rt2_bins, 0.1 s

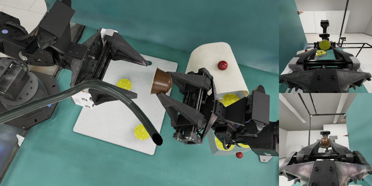R -4 28 368, -1 77 64, 100 1 0, 41. L -5 86 371, 1 -100 -3, -100 -1 0, 65. Camera -212 18 737, 43 13 -89, 29 -96 0

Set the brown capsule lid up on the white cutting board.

0 128 128 128 128 128 128 135 129 124 127 128 129 128 1
